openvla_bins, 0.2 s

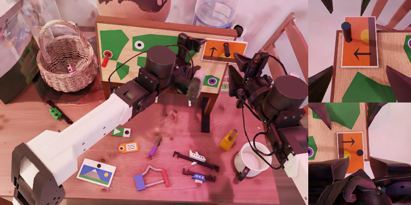R 199 -101 649, -29 -73 62, 10 -67 -74, 38. L 121 -127 694, 69 -47 54, -6 72 70, 83. Camera 849, 3 -52 -85

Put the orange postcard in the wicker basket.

128 128 128 128 128 128 111 133 125 130 129 128 127 244
